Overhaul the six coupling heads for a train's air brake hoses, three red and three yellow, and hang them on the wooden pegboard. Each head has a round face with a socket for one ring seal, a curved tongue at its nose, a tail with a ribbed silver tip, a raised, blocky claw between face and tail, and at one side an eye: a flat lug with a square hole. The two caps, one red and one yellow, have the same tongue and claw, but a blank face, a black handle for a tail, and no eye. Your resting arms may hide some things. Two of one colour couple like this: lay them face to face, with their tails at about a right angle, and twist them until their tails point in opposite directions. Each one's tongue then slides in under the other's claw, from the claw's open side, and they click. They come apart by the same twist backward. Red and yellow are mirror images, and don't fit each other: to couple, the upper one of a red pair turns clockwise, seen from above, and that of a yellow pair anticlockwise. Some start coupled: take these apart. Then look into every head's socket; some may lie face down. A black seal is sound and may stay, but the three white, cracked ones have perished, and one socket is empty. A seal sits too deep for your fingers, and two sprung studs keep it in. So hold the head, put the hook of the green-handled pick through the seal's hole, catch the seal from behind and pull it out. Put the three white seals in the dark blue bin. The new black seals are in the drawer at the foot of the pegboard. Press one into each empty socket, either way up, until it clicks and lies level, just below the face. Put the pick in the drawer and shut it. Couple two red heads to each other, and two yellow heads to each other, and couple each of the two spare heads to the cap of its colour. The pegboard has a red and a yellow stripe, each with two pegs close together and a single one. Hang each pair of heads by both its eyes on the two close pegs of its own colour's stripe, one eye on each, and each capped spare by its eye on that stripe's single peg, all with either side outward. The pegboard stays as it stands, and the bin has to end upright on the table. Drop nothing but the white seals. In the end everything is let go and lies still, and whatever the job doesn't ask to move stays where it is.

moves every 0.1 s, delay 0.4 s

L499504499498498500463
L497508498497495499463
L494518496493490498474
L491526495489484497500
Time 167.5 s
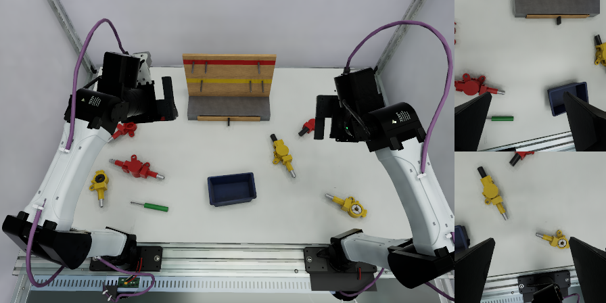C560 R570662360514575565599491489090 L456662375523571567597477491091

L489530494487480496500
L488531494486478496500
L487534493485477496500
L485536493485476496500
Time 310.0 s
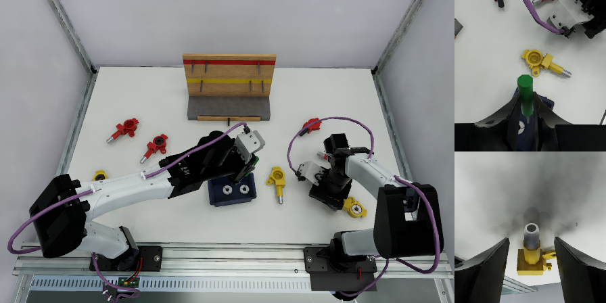C560 R584733339499600501547500588055 L518692352577546543549500413015

R500500500500500500460 L493491497502500495490
R500500500500500500460 L484482494506500490490
R500500500500500500484 L476474492508499485490
R500500499500500500484 L470469489510500481490
R500500500500500500485 L471465490511500479490
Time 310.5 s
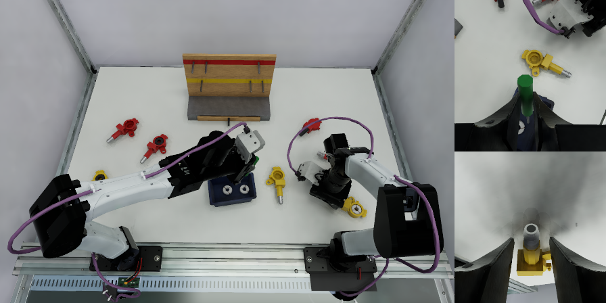C560 R584733339499600501547500588017 L518691352578545543549500413015

R500494500 L472467492511500479490
R500488499 L473469492511501480490
R497475502500501500490 L479476492508501483490
R494463507501503500490 L483483493506501487490
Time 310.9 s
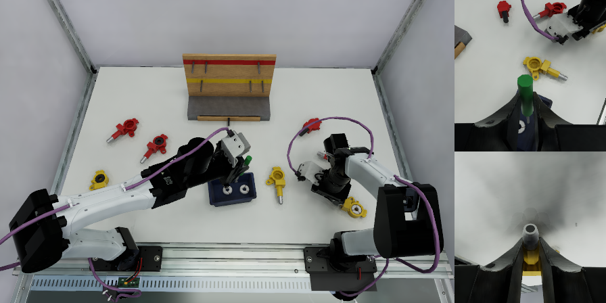C560 R584733339499600501547500588017 L512684349583531547549501413015

R483460519502507500490 L491493495503502492490
R474465525502511500490 L495502498500501496490
R472475522500514500490 L497509499
R470482520498517500490 L498511499
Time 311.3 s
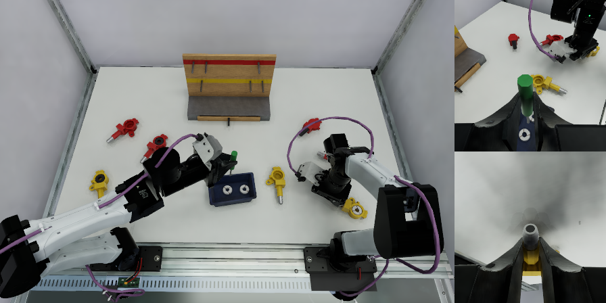C560 R584730338500600499546502589017 L503672346587506550550502413015

R470484522498519500490 L498513499497501501490
R466482526499520500490 L498513499497501501490
R475485520500517500490 L498512499497501501490
R474486518500518500490 L498507499
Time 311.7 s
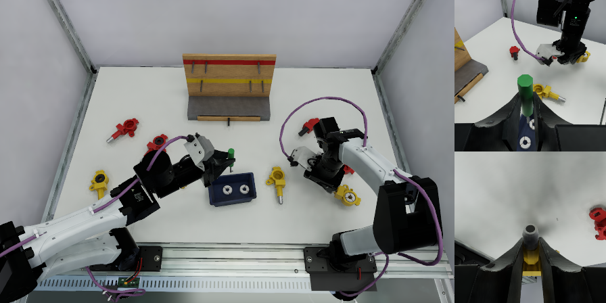C560 R576722347499600501552500585017 L503669346587501549549502413015

R471486518500518500490
R464484523500519499490
R471487520501516500490
R471487516500518500490
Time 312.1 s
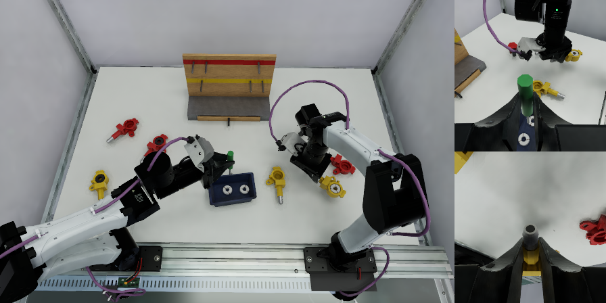C560 R567719354500600500563500578017 L502673346587503549549500413015

R470486514499519499490
R462485518499521499490
R470488514500516500490
R470489509500518500490
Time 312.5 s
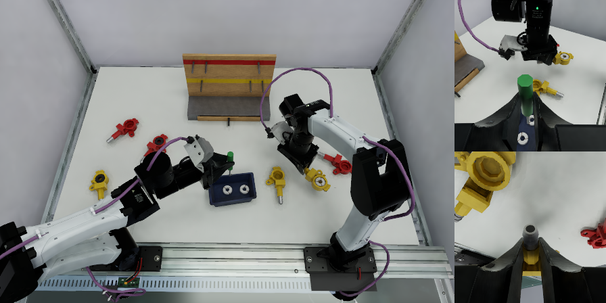C560 R557718360500600499572500569017 L502672346588503548548500412015

R469488506499520499490
R461487509499521500490
R454489508500521500490
R455491502499523500490
